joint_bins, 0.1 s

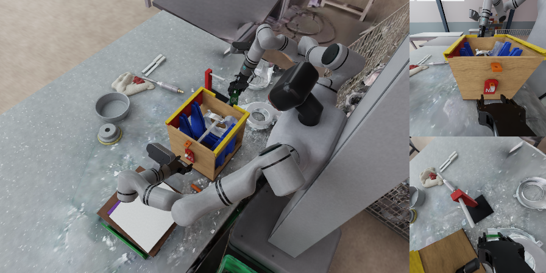R joints 35 90 -92 -106 -125 -107 258, 347 -217 138, 22 13 -97, -58 -78 -24, 42. L joints -34 -83 96 40 76 95 -73, 334 204 120, -3 -76 -65, -100 4 0, 57. Camera -27 595 1090, 31 -46 -83, -83 -56 0

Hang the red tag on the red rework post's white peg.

124 128 133 135 130 130 129 0 128 128 128 128 128 128 128 227
